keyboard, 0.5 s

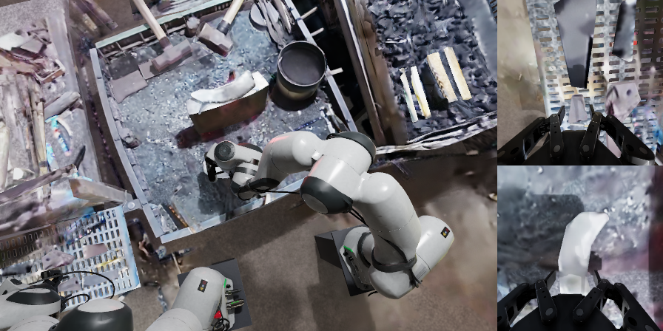R -74 1295 224, 1 100 0, -21 0 98, 84. L -616 1058 -218, -3 100 3, -25 -3 97, 58. Camera 1304, 0 98 18, 100 0 0

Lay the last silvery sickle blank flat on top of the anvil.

R> d1 s1 x60 L> x1
